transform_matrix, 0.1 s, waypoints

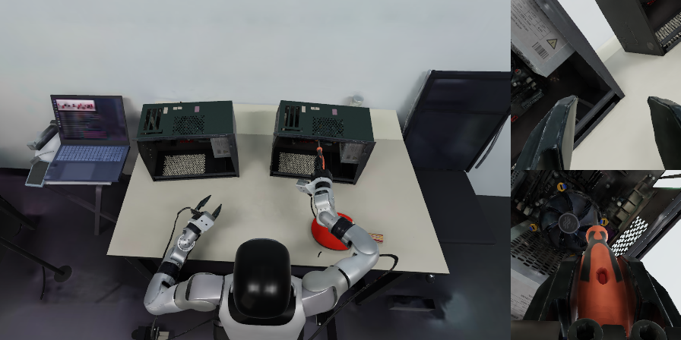R 456 -183 227, 100 -1 -6, 6 57 82, 22. L 327 176 124, 88 -47 0, -39 -73 -57, 45. Camera -165 13 1047, 57 2 -82, 6 -100 1
right matrix: -0.028 0.058 0.998 0.456 0.819 0.573 -0.010 -0.183 -0.573 0.817 -0.064 0.227; gripper: 0.022
left matrix: -0.264 -0.385 0.884 0.327 -0.505 -0.726 -0.467 0.176 0.822 -0.570 -0.003 0.124; gripper: 0.045

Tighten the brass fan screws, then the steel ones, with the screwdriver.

right matrix: 0.015 0.033 0.999 0.459 0.810 0.586 -0.031 -0.186 -0.587 0.810 -0.018 0.241; gripper: 0.000
left matrix: -0.268 -0.390 0.881 0.327 -0.507 -0.720 -0.473 0.176 0.819 -0.574 -0.005 0.124
